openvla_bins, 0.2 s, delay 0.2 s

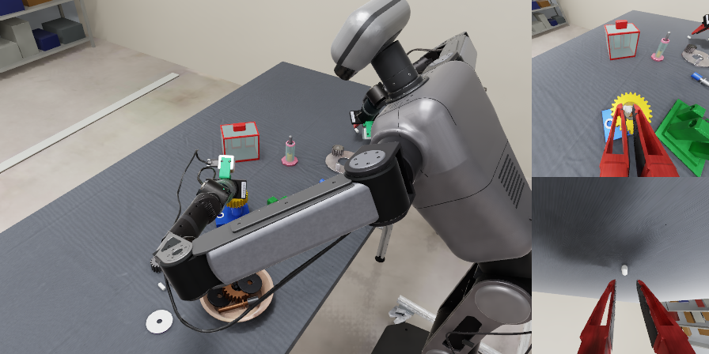R 361 -202 1628, -8 32 94, -99 9 -12, 29. L -102 27 1201, 7 -9 99, 100 4 -7, 9. Camera 906, 0 -78 -63

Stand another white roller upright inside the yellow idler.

128 128 128 128 128 128 84 127 129 128 128 128 128 0
